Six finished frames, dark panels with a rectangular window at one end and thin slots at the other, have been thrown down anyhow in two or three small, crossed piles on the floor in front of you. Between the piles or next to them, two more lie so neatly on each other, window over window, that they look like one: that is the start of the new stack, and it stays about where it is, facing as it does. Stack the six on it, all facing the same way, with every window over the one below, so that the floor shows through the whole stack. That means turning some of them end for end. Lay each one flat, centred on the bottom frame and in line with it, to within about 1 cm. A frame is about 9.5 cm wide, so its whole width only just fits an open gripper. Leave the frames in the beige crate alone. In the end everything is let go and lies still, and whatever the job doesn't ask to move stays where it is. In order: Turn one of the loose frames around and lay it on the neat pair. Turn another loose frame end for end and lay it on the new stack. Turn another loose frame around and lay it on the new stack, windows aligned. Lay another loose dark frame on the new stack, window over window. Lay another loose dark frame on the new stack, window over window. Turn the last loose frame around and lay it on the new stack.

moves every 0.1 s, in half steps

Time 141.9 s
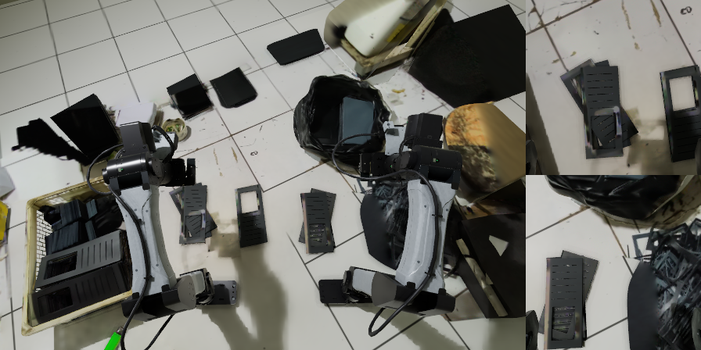C562 R572665342499588548600500503098 L437666340501588548600498502098

R494510494498508504460 L500510496496492496460
R491518487493514508460 L499518492495484492460
R482532479491526513469 L499534484489472485468
R474538470491536517486 L500542480487460481486
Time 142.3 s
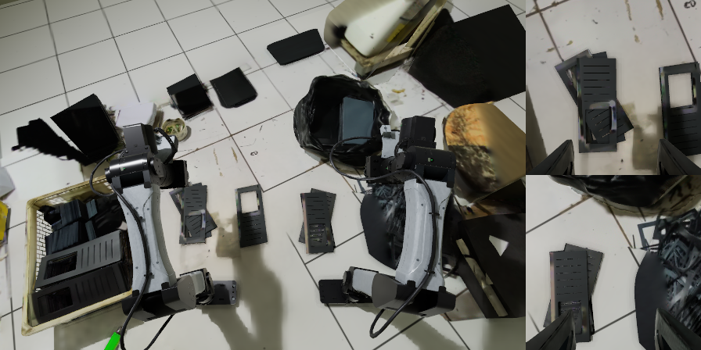C562 R570670339497590542600505497049 L437671338502590543599493509049

R471544462489544519493 L498546474488454479494
R471544462491550517500 L496546472490448479500
R471548462491554517500 L496546474491446481500
R473550462491556517500 L492548473491444481500
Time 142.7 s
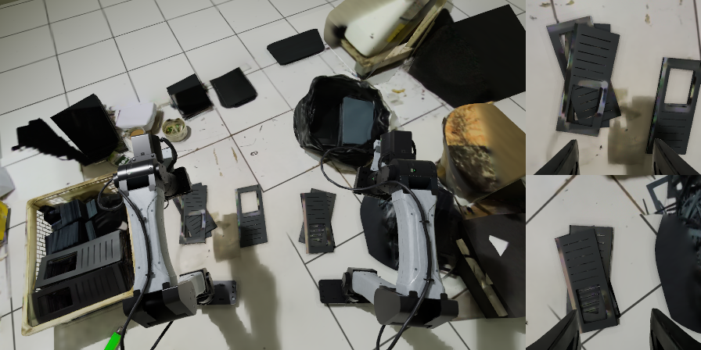C562 R564680333497594534597512477046 L437680334503594535594485532046

R475550462491556515500 L492550471489444483500
R475550464491558515500 L492552471489442485500
R473550464491558513500 L492552473489442485500
R473550464491558511500 L490552473489442487500
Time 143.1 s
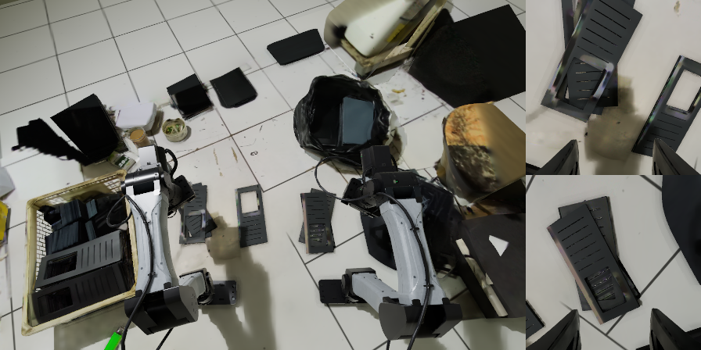C562 R559689327497596527589515457046 L437689329503596528583482553046

R475552464491560511500 L490552473489442487500
R474552466491560509500 L492552473489440489500
R474552466489560509500 L492550473489440491500
R474552466489560509500 L490550473488440493500
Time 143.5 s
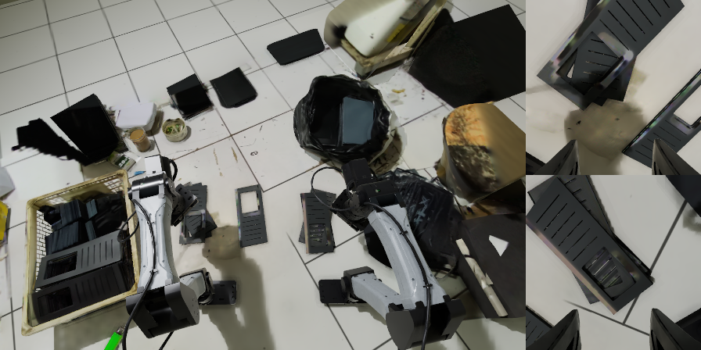C562 R553699320498598518575514435046 L437699325503598519565483574046

R474554466491562507500 L490552473488440493500
R472554466492562505500 L490554473488440495500
R472554466492562503500 L490554473488440497500
R474554466492562503500 L490552473488440497500
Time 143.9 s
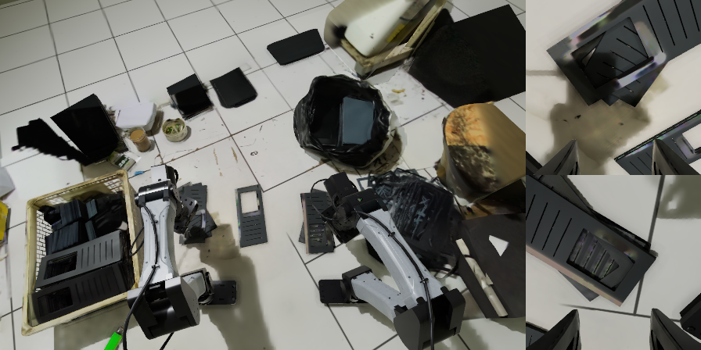C562 R547710313499600509554508416046 L437710319502599510539490592046

R486534479496548502500 L489532481492454499500
R487528483496544502500 L491530483492458501500
R483528485498540502500 L491530487494462502500
R481534481496538502500 L491534483492462501500
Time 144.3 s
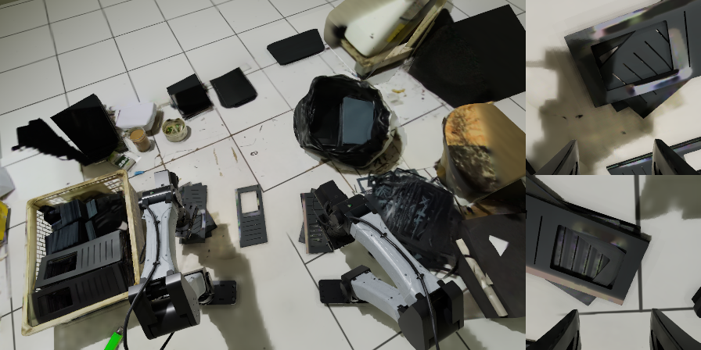C562 R545716309500600505537505407046 L436715316502600506521494598046

R487524485496530502500 L491526487494470502500
R489520487496528502500 L491522489494472502500
R487520489496524502500 L493520491494476502500
R487520489496522502500 L493520491494476504500
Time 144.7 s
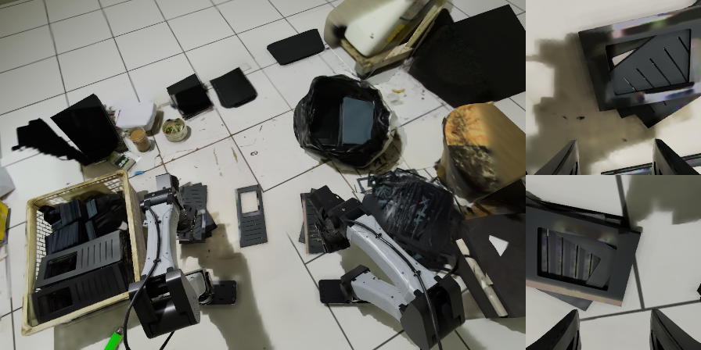C562 R543719307501600503527503404046 L436718315502600503510497599046

R487518489496520502500 L493518491494478504500
R489514491496518502500 L493516491494480504500
R489514491496518502500 L492516493496482502500
R489516491496518502500 L492518493496482502500
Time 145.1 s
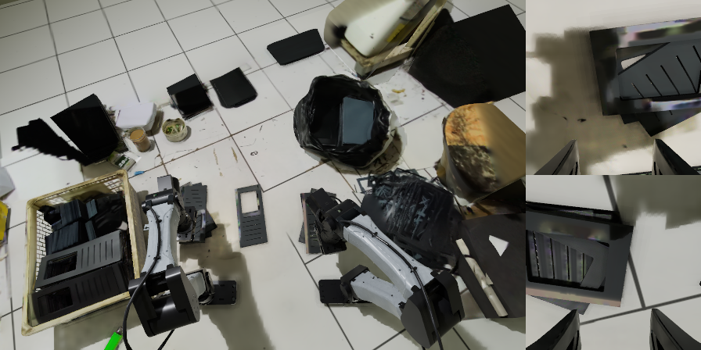C562 R542722306501600500518500402046 L436721314501600501501499600046

R491514491498516502500 L492514493496484502500
R492508493498512502500 L494510496496488504500
R494504498500508502500 L494506498498492504500
R494502500 L494504498498494504500
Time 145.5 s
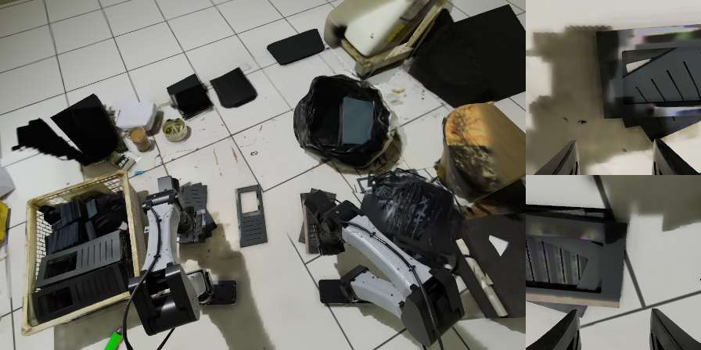C562 R542723305501600499514499401046 L436722313501600499497501600046

R494502500 L494504500500494502500
R494502500 L494504500
R496502498 L496504500
L496502498
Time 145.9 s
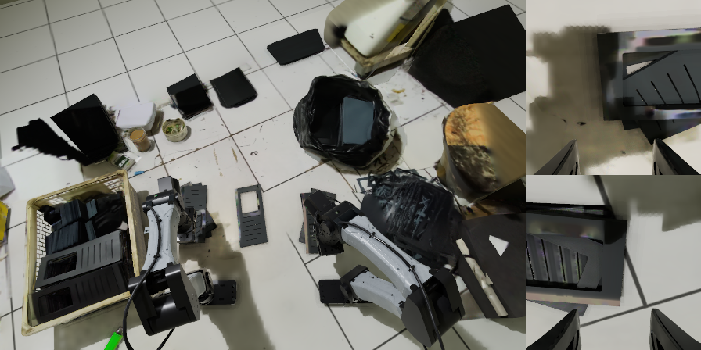C562 R541723305501600499513499401046 L436722313501600499496501600046

hold
hold
hold
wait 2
R502526502
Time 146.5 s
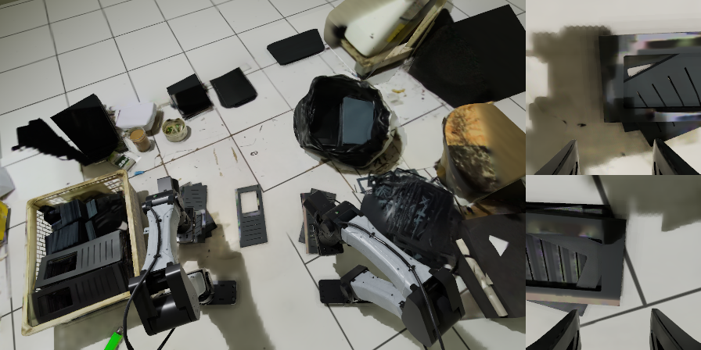C562 R541724305500600500512500401046 L435722313500600499495501600046

R502548502
R506544496
R506538494
R504534498
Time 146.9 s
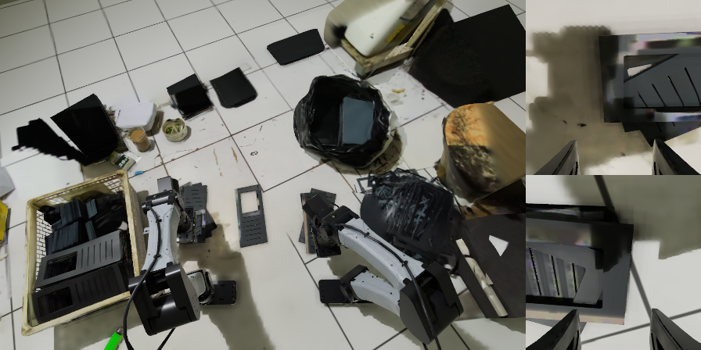C562 R541731305499600501512501401046 L435722313500600499495501600046

R506534496
R506530496
R504524498
R504520498
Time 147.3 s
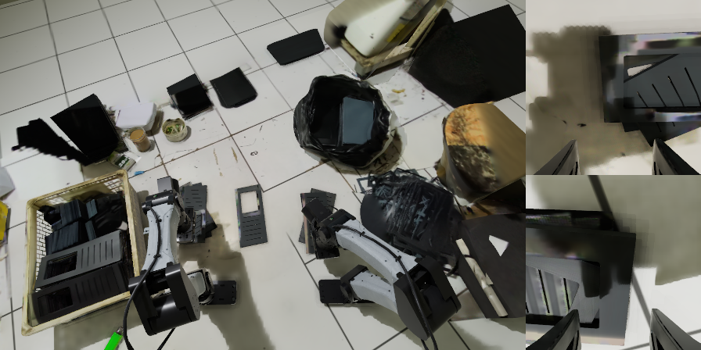C562 R541736305500600500512500401046 L435722313500600499495501600046

R504518498
R504518498
R504514500
R504512498
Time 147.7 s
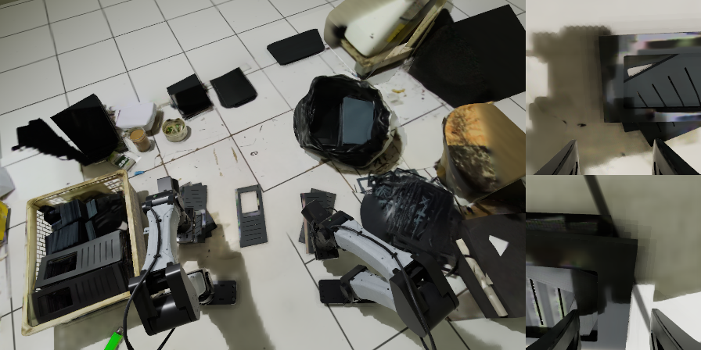C562 R541739305500600500512500401046 L435722313500600499495501600046

R504510500
R504506500
R504504500
hold
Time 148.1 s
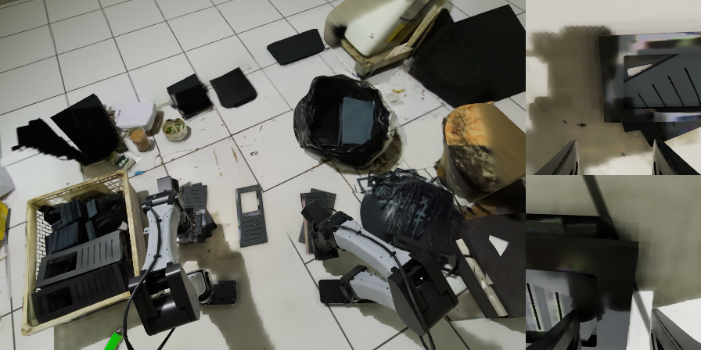C562 R541740305500600500512500401046 L435722313500600499495501600046

hold
hold
R502502500498500500463
R502500500498498500463
R502500500500500500484
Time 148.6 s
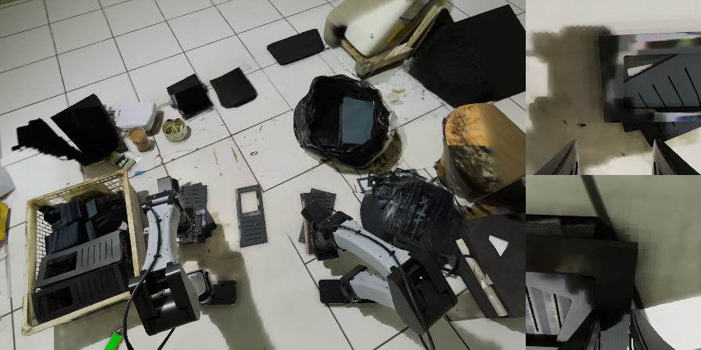C562 R541740305500600499513499401021 L435722313500600499495501600046

R502500500500500500488
R502500500500500500488
R502500500500500500488
hold
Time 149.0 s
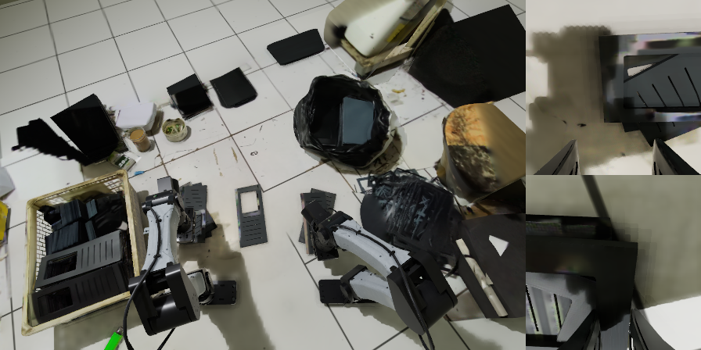C562 R541740305500600499513499401021 L435722313500600499495501600046

hold
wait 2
R495486510510500505490
R489472517517500511490
R486446523519494511490
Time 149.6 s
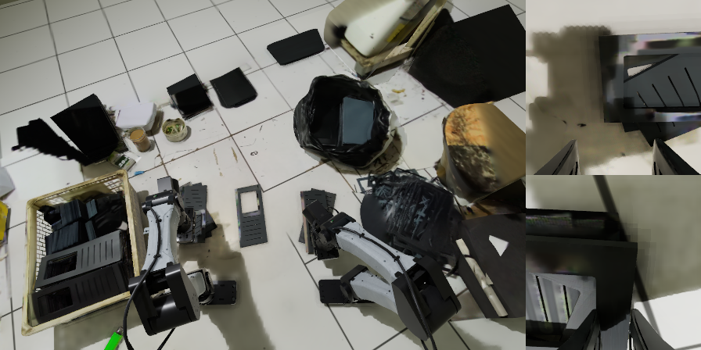C562 R540739306498600503513503401021 L435722313500600499495501600046

R486430521513486509490
R480430525506472502490
R472434532502460500490
R470454530496452496490
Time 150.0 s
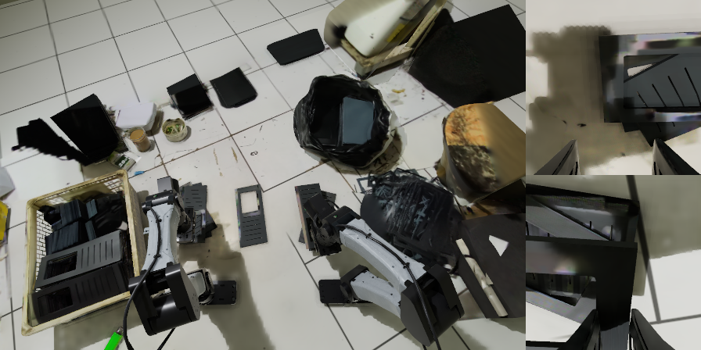C562 R539730307496600504522505403021 L435722313500600499495501600046

R468470528494446494490
R464480531496444496490
R459482533498440496490
R459484535500438498490
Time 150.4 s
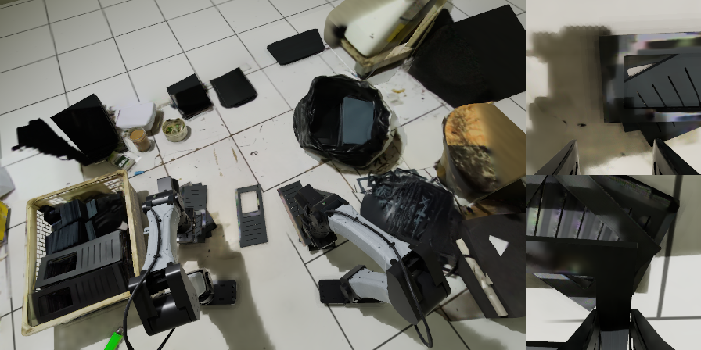C562 R535728311500600499546499411021 L435722313500600499495501600046

R459484537502438500490
R459486539504438502490
R455486541506438502490
R455486541506438502490
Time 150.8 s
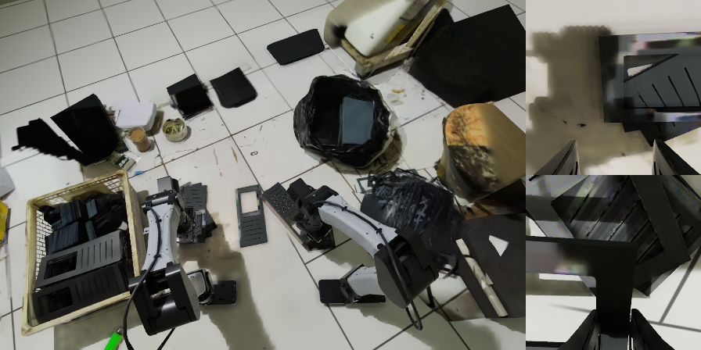C562 R531728315502600496572496430021 L435722313500600499495501600046

R453486543506438504490
R453486545506438504490
R451486544506436504490
R449486544506436504490
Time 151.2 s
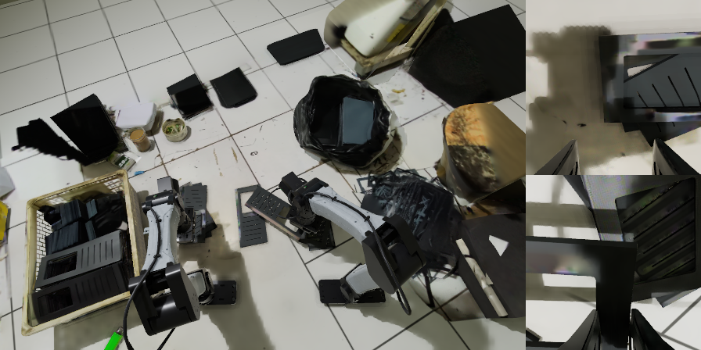C562 R526728320502600496589496454021 L435722313500600499495501600046

R449486544506436504490
R449488544506436504490
R451488542506436504490
R451488540506438504490
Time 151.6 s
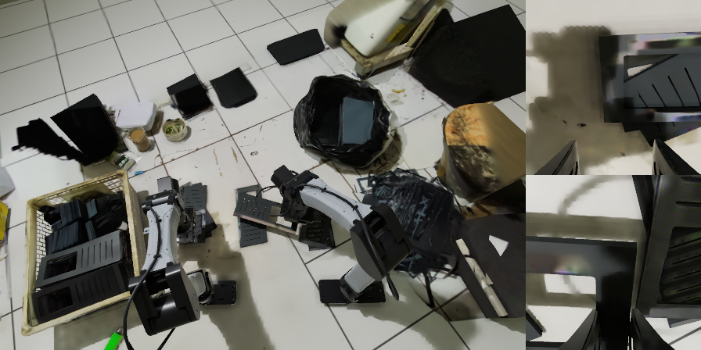C562 R520728326502600497598498481021 L435722313500600499495501600046

R451488540506438504490
R451488540506436502490
R451488538504436502490
R451488538504436502490
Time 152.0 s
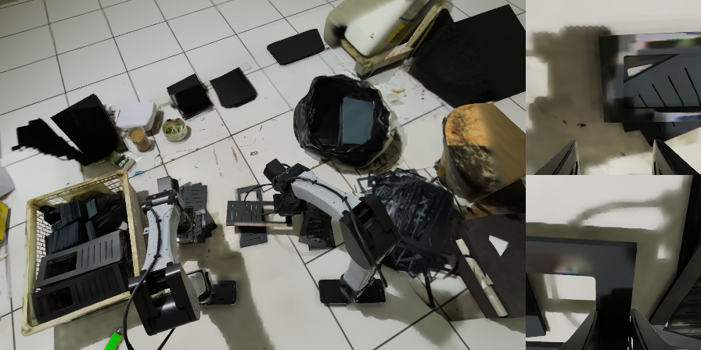C562 R515728332501600498599500510021 L435722313500600499495501600046

R453488537504436502490
R453490535504436502490
R453490535504436502490
R453490535504438500490
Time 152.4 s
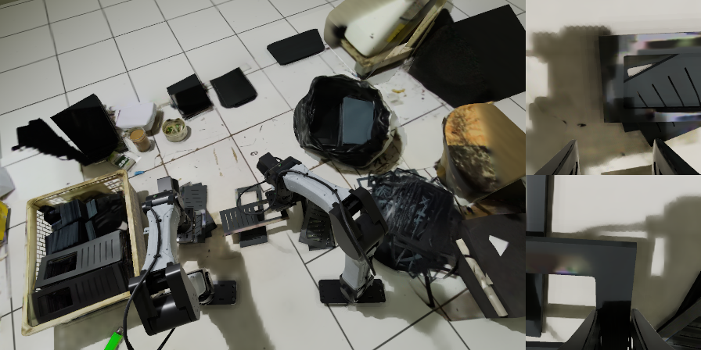C562 R510728337500600498592501539021 L435722313500600499495501600046

R453490535502438500490
R451490534504436500490
R451490534504436502490
R453490533504436502490
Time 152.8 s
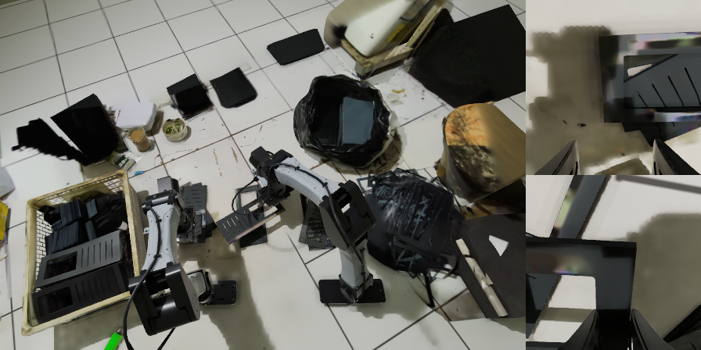C562 R504728343500600498577501563021 L435722313500600499495501600046

R453492533502436500490
R453492533502436500490
R451494532504436500490
R451492532504436502490
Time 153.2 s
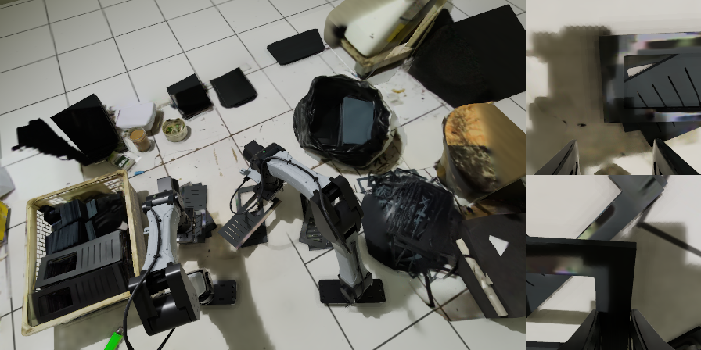C562 R500728348500600498559501581021 L435722313500600499495501600046

R452492530502436502490
R452494530502436502490
R452496528502438500490
R463496517502454500490
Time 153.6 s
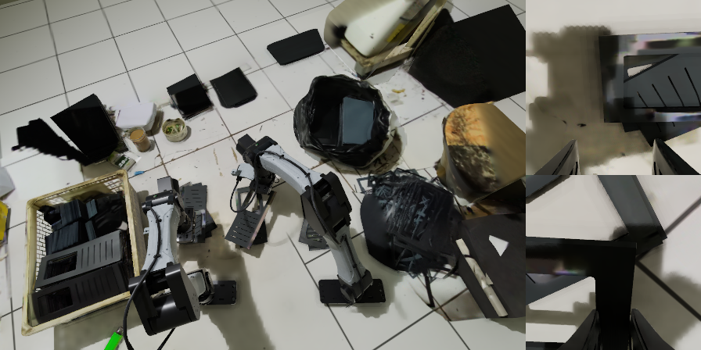C562 R495727354500600498530502595021 L435722313500600499495501600046

R465496515504458502490
R467494516502460502490
R465494517502460500490
R469496512502468500490
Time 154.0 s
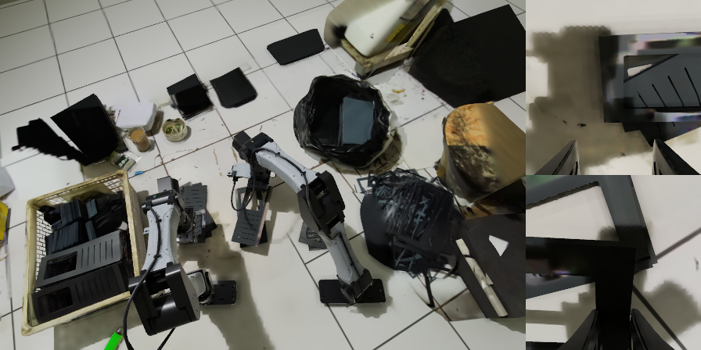C562 R492727357500600499515501599021 L435722313500600499495501600046

R471498508502472500490
R471496506502472500490
R471496508502470500490
R473498506502474500490
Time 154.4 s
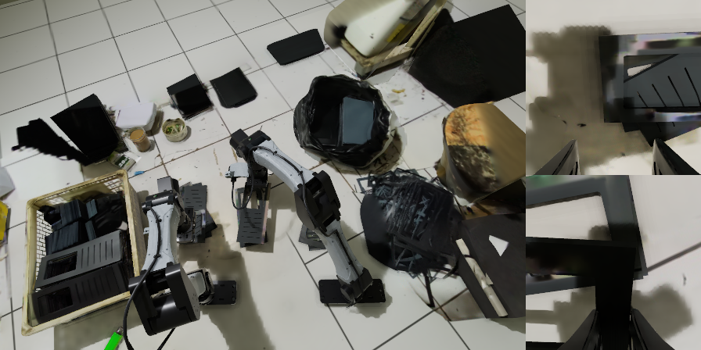C562 R490727359500600499502501600021 L435722313500600499495501600046

R476498504502478500490
R478498502502478500490
R478496500502484500490
R480498497500488500490
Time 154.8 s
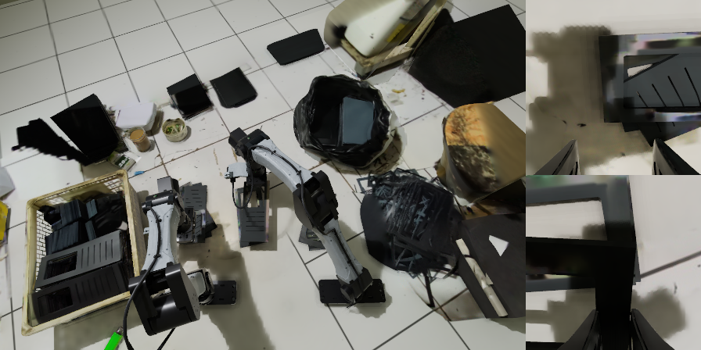C562 R489727360500600499494501600021 L435722313500600499495501600046

R482498495500492500490
R482498495502494500490
R482498495
R482498495
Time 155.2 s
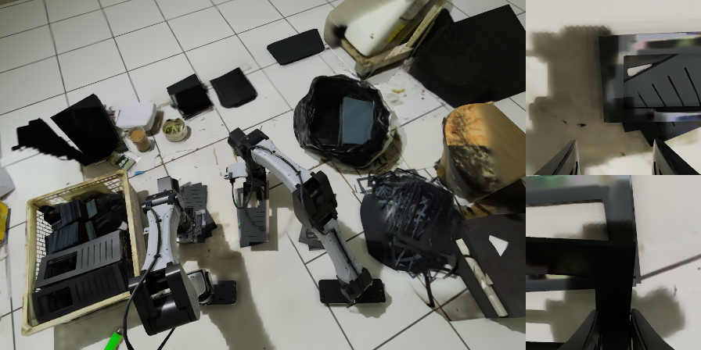C562 R489727360500600500492501600021 L435722313500600499495501600046

R486498497
R494500500
hold
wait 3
R484518503500494500490 L500528498
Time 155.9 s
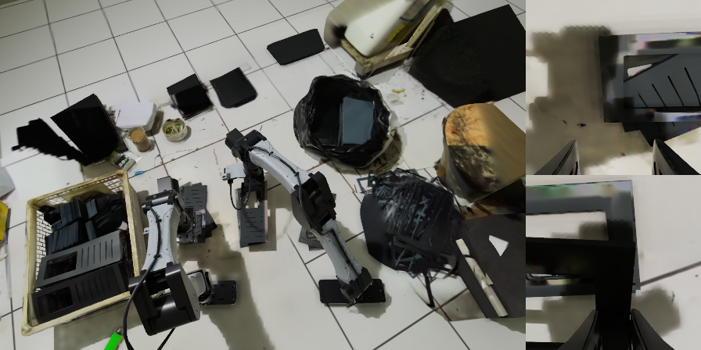C562 R487727360500600500491500600021 L435723313500600500495500600046

R471532506500488500490 L500552498
R472536504498488500490 L503550492
R478534500498490500490 L503546490494498500500
R486524503500492502490 L501542492494498500500
